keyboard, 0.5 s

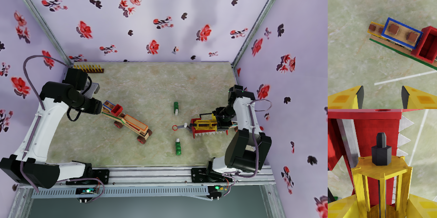R 281 797 356, -21 98 -2, 12 1 -99, 43. L -302 683 377, 6 95 29, 98 -1 -19, 40. Camera 912, 2 88 48, 100 -2 0

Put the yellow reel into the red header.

R> d6 f1 w2 x43 L> x1
